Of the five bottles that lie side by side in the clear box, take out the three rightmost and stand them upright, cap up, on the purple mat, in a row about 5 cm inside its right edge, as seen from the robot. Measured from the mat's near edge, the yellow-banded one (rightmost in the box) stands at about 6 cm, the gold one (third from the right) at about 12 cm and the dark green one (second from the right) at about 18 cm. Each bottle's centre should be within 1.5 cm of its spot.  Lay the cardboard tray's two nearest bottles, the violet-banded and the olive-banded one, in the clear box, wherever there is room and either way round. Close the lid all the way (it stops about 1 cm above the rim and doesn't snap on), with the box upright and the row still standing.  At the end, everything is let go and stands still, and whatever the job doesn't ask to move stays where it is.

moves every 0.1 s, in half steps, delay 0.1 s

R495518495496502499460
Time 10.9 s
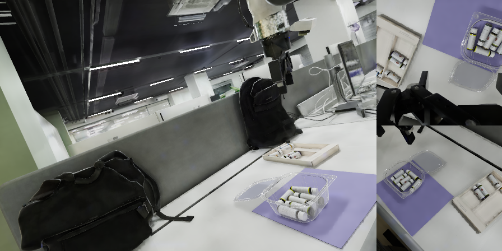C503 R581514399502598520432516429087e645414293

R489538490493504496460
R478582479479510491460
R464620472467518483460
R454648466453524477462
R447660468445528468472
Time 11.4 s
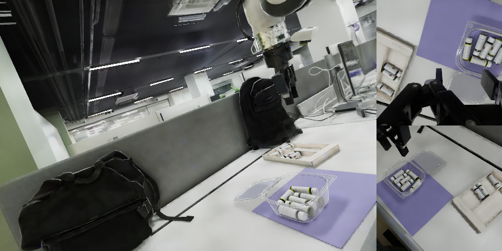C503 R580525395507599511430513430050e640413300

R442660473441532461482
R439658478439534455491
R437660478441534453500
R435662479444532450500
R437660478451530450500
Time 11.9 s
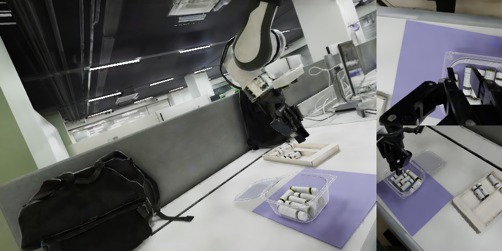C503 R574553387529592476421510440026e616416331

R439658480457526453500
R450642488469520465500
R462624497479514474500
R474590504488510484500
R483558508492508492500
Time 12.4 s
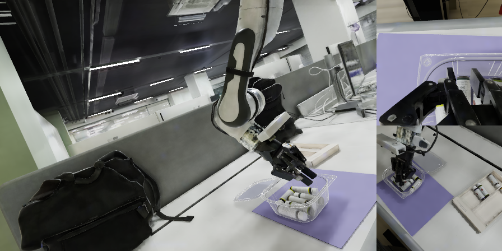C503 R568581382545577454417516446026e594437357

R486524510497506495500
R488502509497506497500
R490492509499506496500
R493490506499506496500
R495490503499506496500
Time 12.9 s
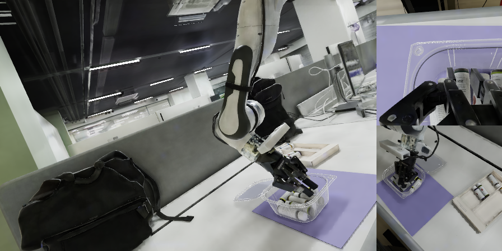C503 R566587383545575453417516447026e591444362

R497490503497504497500
R496492501
R496496501
hold
hold
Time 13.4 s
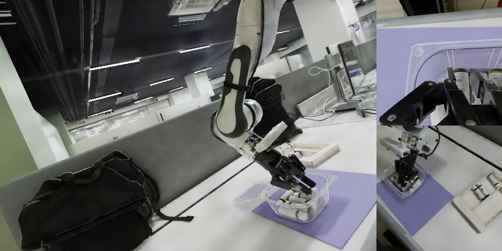C503 R566585383546574451416517448026e591444362

R500504500
hold
hold
hold
hold
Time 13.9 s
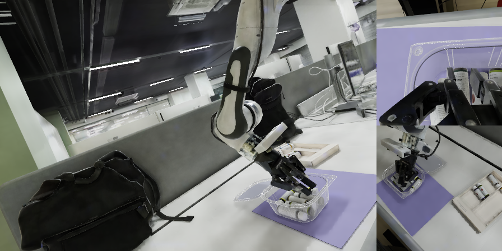C503 R566586383546574451416517448026e590445362

hold
R502504500
R502510500
R504514499
R504520501
R502524501
R501526504
R499526504
R497528505
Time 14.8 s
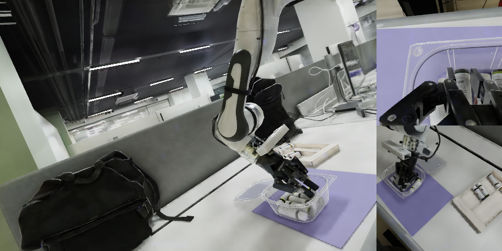C503 R567588383546573450416517448026e590446363

R496528507
R496530507
R499526511
R503522514505498503500
R506520515505498503500
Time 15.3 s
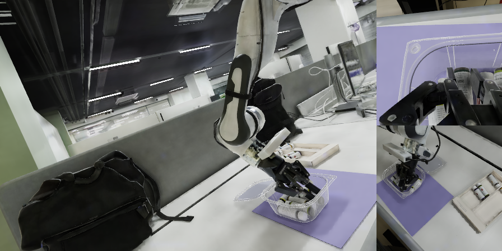C503 R567591382547572449416518448026e589448364

R508518517505498503500
R506516515505498505500
R503514514505496505500
R501512512505496505500
R500512510503496505500
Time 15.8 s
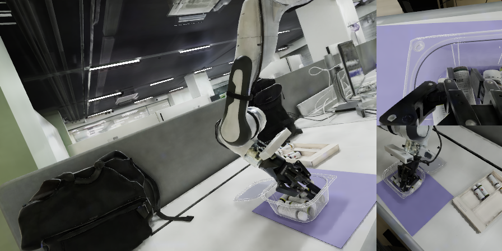C503 R568592383547572449416518449026e589449365

R500512510503496505500
R500512510503496505500
R502510508503496503500
R505506503
R506504501
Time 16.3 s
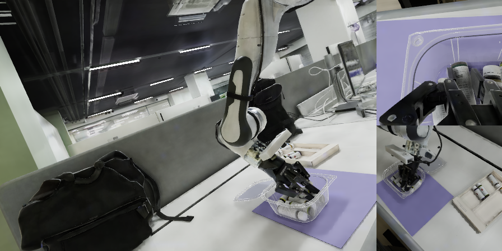C503 R568593385545574450416518449026e589449365

R506502501
R506500499
R504498499
hold
hold
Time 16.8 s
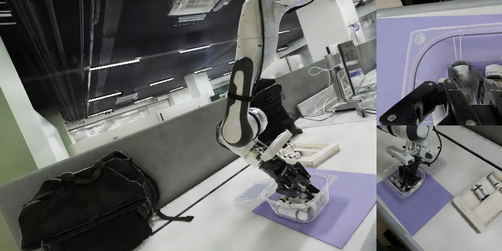C503 R568594385546574451416518448026e589449365

hold
hold
hold
hold
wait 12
R500502498500500500473
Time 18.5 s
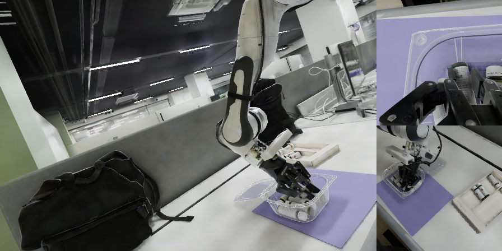C503 R569593385546574451416518448026e589449365

R500502498500500500473
R500502498500500500476
R500502500500500500477
R498502500500500500478
R498502500500500500478
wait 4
R498484500
R498466499
R497426503512508497490
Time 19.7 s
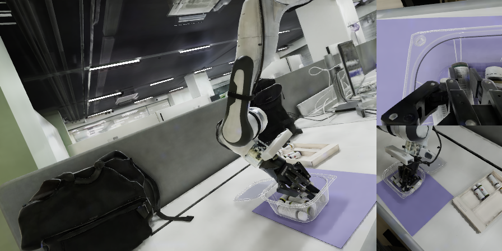C503 R568593385546574451417517448022e590447364

R499386504523516492490
R511380510542532486490
R522386515556544478490
R537414524567556473490
R545440530573564472490
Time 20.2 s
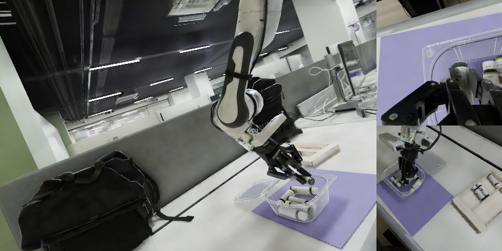C503 R567578389544581460411531467022e594437357

R548464536573570472490
R546476538571576470490
R543482541569580471490
R539486542567582469490
R535488541563584470490
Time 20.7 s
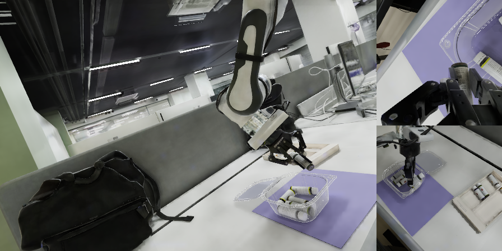C503 R575573396545586478418550526022e598429348

R533490541558586469490
R530492540552584471490
R529494540548580470490
R528498545545584466490
R527502549544588462490
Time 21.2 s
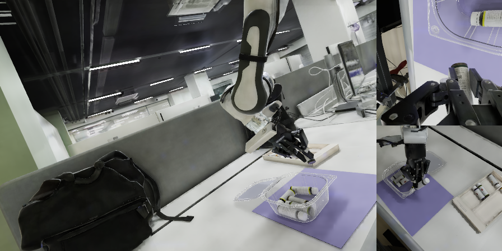C503 R582572403549585482455543578022e596429347

R525506550539594457490
R522510548536596456490
R518516547533598457490
R513522546528600456490
R508528541524596457490
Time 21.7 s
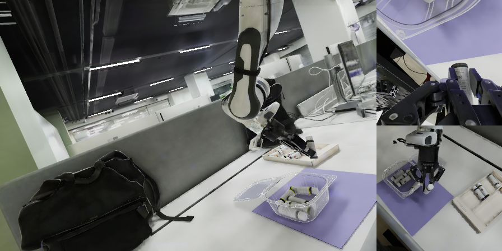C503 R589573410555579472516523596022e591436352

R503536538519590458490
R500550535514592457490
R497562532510596456490
R495578530505580462490e446658563
R491588529501560471490e449660552
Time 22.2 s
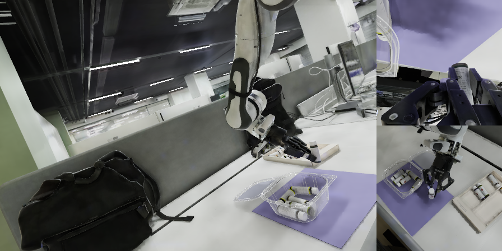C503 R593580414550571450570501571022e584451362

R485574524499534480490
R477556516499516486490
R472530511498506490490
R471512509497502495490e454564480
R473498509e459548477
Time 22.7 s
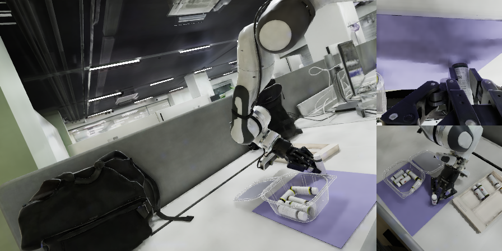C503 R594593416546566441582493556022e580468368

R476496510
R479496507
R479496507
R481496507
R481496507
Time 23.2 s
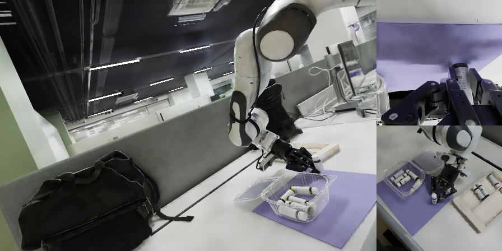C503 R593593416547565441583491555022e576472366

R485496506
R489496505
R494498501
hold
hold
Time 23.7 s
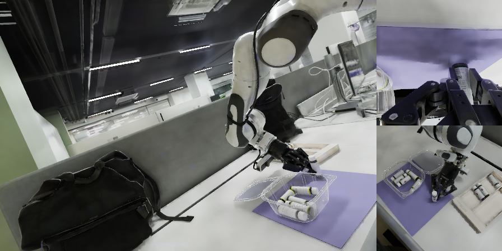C503 R591593417547565440582493556022e575474366

hold
hold
hold
hold
hold
R500498498500502502522
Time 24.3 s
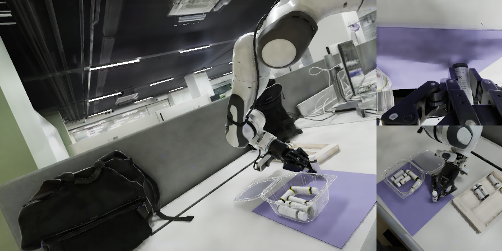C503 R591593417547565440582492556022e575474366

R500498498500502502522
R500498498500502502522
R500498498500502502514
R499498496500502502505
hold
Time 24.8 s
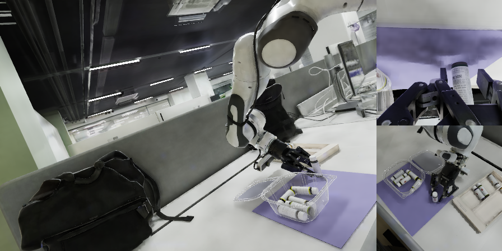C503 R592593417547565440583493556044e575474366

R497498497
R497498497
hold
hold
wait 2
R492488508
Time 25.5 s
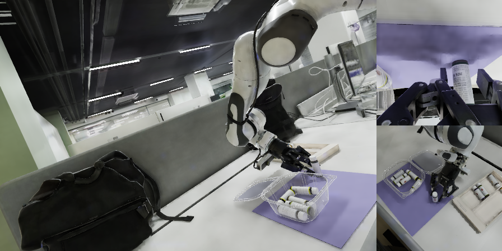C503 R591592417546565439583493555044e575473366

R485472516
R478440526499484513484e491474480
R471410532494468526484e494446468
R475394523492446541487
R479392505490430552500
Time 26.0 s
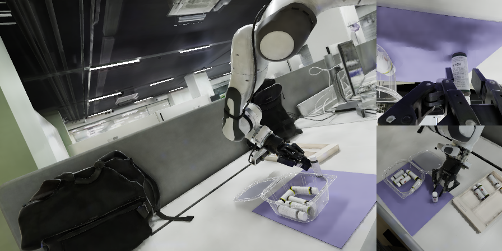C503 R588586420544569442578502562029e575468363

R492398492490416552500
R502406483490408550500
R505414478490404542500
R507420478490400535500
R505422478490396527500
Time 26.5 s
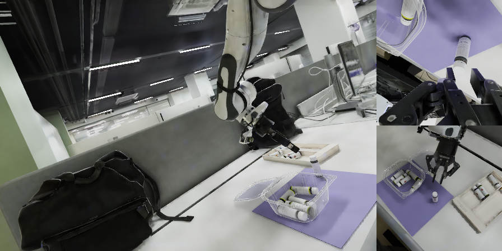C503 R583568421545580460533527591028e579447352

R502424477491394523500
R497426472491392515500
R492428469492390508500
R484438461494390499500
R477448456493390496500
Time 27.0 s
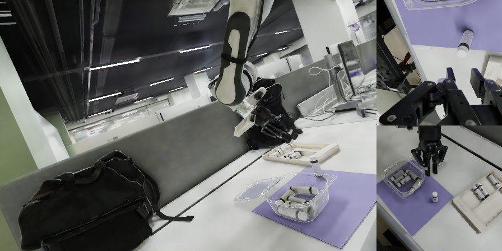C503 R581555416554583488467534588028e589430338

R470464452494392491500
R465476451495394489500
R463494449499394486500
R458508448500394484500
R457532451501392485500
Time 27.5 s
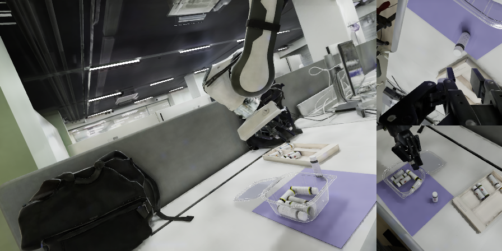C503 R574550406556579523422541548028e600420327

R458550455501392487500
R467570467502396491500
R474584478501400496500
R480596484500410502500
R483608490499418506500
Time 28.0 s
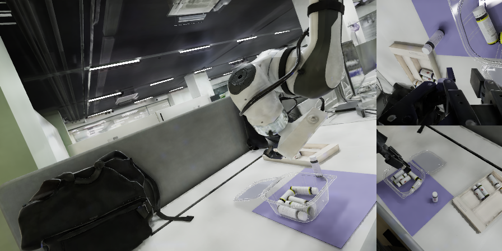C503 R566562397533576556412546489028e603418323

R493612504497440505500
R502616516499458502500e378572524
R505600528500478500500e384572522
R500584533501488498500
R489560532501494498500
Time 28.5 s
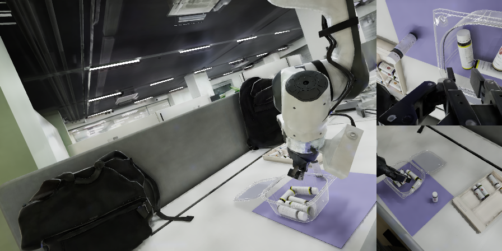C503 R567578394509578562418541460028e593423326

R484540529
R484526527
R488516528
R490514527
R493512522
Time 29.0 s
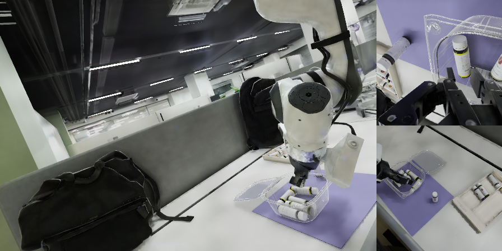C503 R566583395509578562419542458028e587427327

R498510515
R500508508
hold
hold
R500496498
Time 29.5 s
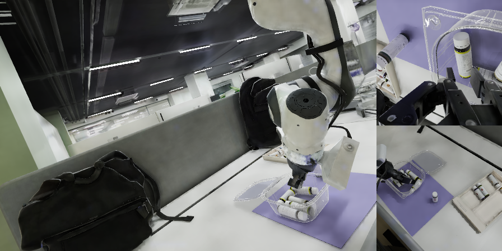C503 R566585398509578562420543458028e584430327

R500494498
R500494498
R500494498
R500494498
R500494498
R500494498
R500494498
R500494498
R501494498
R501496498
R503498497
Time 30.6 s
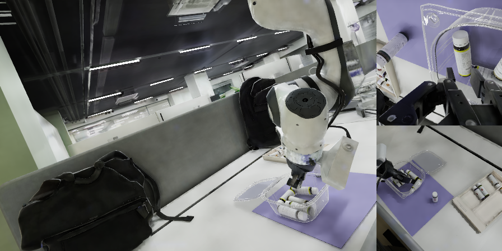C503 R565584398508578562420542458028e584430327

R505498497
R505500497
R506500499
hold
hold
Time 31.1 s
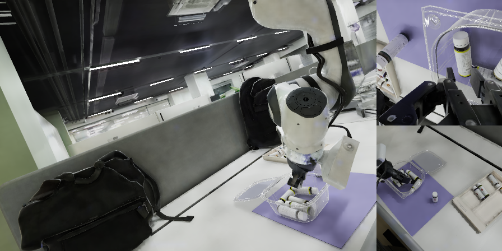C503 R565584397508578562420542458028e584430327

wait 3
R500504502
R502510501
R503516503
R505522503
R505528505
R507534504
R508538506
R504540507
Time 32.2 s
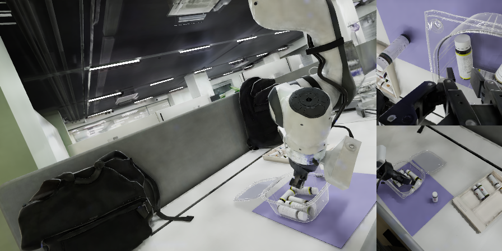C503 R567585397508578562420543457028e583430327

R500542508
R496544509
R494544510
R492546510
R492540508
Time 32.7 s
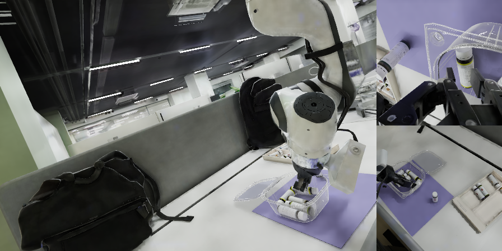C503 R568588397509578562420543458028e581432328

R492534508
R492530508
R491526506
R491526506
R493522506
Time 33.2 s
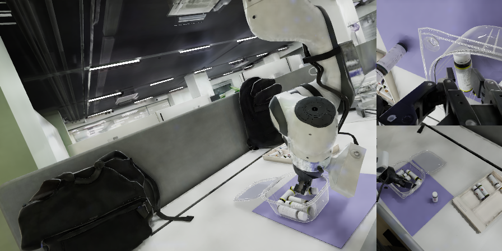C503 R568590397509578562420543458028e579434329

R495518505
R497510503
hold
hold
R500496498
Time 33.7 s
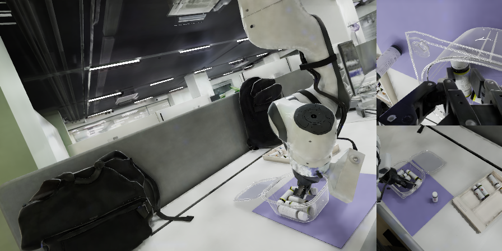C503 R567593399509577563420543458028e576437330

R501496498
R501496498
R501496498
R501496498
R501496498
R501496498
R501496498
R501496498
R501496498
R501496498
R502496500
R502496500
R502496500
R502496500
R500496498499498502500
R499498496498494507500
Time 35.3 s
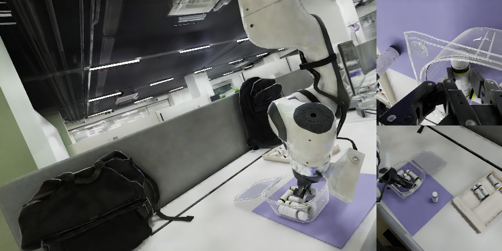C503 R567593398508578562420542458028e577437330

R497498495496492509500
R496500493496492509500
R494502491496492507500
R491506490496494507500
R492506492497496505500
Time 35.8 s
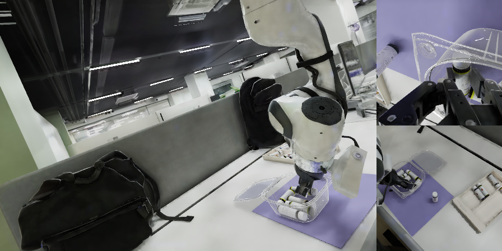C503 R567593398502579561421538452028e578436331

R492506494
R494506493
R495506495
R495506495
R495504495
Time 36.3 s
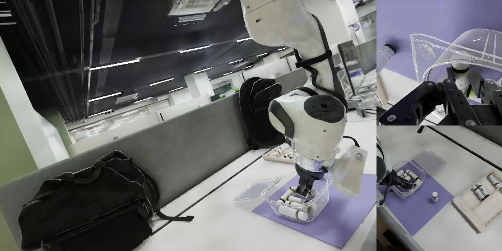C503 R566593397500580560421537451028e579435332

R496502499
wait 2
R499500504
R499500504
R499500504
R499500504
R499500504
R499500504
hold
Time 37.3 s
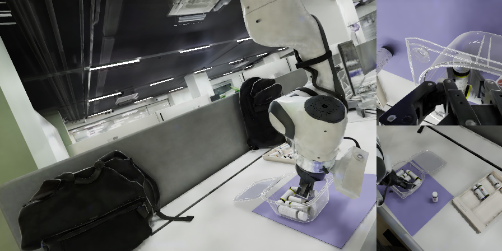C503 R566594396500580559421536451028e579435333

hold
hold
hold
hold
R500500500500500500472
R500500500500500500472
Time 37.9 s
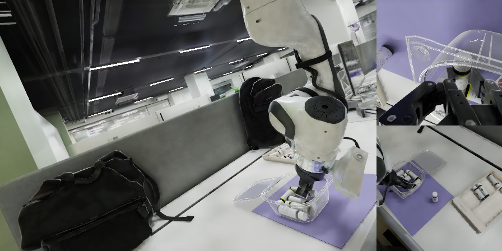C503 R566593397499580560421536451026e579435333

R500502500500500500476
R500502500500500500478
R500502500500500500478
R500500500500500500478
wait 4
R497484497
R495468495
R493424489506506499490
R496380483511510495490
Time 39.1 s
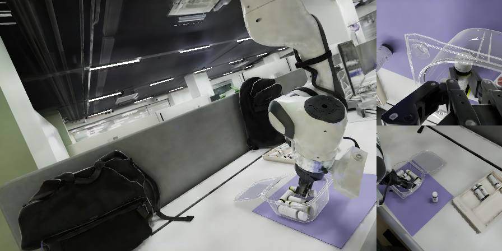C503 R565592397499580560420536452022e581434332

R529368474519520479490
R564374468526526465490e615410441
R600410461514530441490e580440458
R620442460499530422490
R615468465476524413490
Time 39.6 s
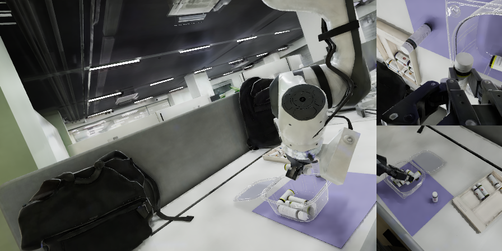C503 R570574397523568570423556470022e591424323

R600482473459520411490
R580492480447514420490
R561500489441510430490
R556506494429506437490
R554510495419504440490
